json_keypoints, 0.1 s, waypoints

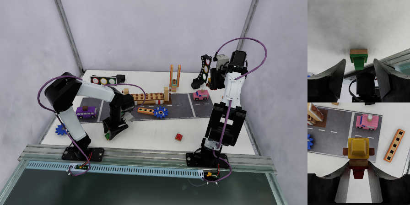R 291 -341 240, 76 21 -62, 26 -96 -1, 31. L 116 199 25, -11 12 -99, -77 -64 1, 55. Camera -459 -83 819, 72 5 -69, 6 -100 -1
{"right": {"points": [200.1, -366.9, 314.4, 284.1, -316.9, 240.3, 297.5, -365.7, 239.8]}, "left": {"points": [128.9, 183.7, 143.0, 86.8, 174.9, 24.9, 144.4, 222.4, 24.5]}}

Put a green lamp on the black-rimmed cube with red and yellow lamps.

{"right": {"points": [200.1, -366.9, 313.7, 288.2, -331.7, 239.6, 293.5, -351.0, 239.4]}, "left": {"points": [127.1, 185.7, 132.1, 85.7, 177.9, 13.8, 141.9, 225.3, 13.9]}}
